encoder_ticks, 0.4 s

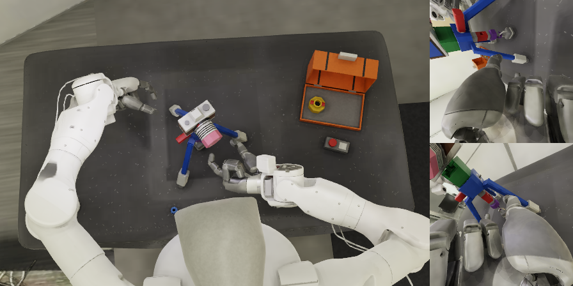R joints 38 -57 26 121 112 -22 7, 399 -26 163, 90 43 -5, 43 -88 21, 55, tips -53 -65 199, -51 -129 198, -23 -77 97, -4 -81 91, 15 -88 82. L joints 95 -36 -22 56 -37 38 -9, 549 160 146, -41 -58 -70, 81 11 -57, 58, tips -50 65 200, -50 135 199, -21 75 100, -1 76 94, 18 83 84. Camera 75 26 1538, 24 -2 -97, -10 -100 0
2480,1394,2342,3425,3327,1797,2122,55,-53,-65,199,-51,-129,198,-23,-77,97,-4,-81,91,15,-88,82,3124,1639,1797,2689,1624,2484,1944,58,-50,65,200,-50,135,199,-21,75,100,-1,76,94,18,83,84

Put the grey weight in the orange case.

2478,1438,2331,3374,3343,1785,2116,57,-53,-65,199,-50,-129,198,-23,-77,97,-4,-81,91,15,-88,82,3124,1639,1797,2689,1624,2484,1944,58,-50,65,200,-50,136,199,-21,75,100,-1,76,94,18,83,84
